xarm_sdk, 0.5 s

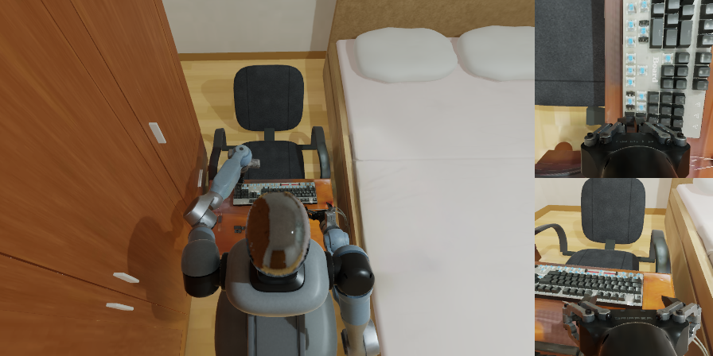R 410 -205 140, 79 13 -60, 15 -99 -2, 104. L 573 176 41, 2 11 -99, -100 -2 -2, 14. Camera -166 15 1526, 46 1 -89, -1 -100 -1
right.set_servo_cartesian([409.5, -205.0, 139.6, -177.8, -53.1, 7.0])
right.set_gripper_position(850)
left.set_servo_cartesian([572.6, 175.6, 41.4, -179.0, 6.4, -88.9])
left.set_gripper_position(114)

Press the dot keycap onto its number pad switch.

left.set_servo_cartesian([572.9, 175.8, 41.4, -179.2, 6.2, -88.5])
left.set_gripper_position(237)
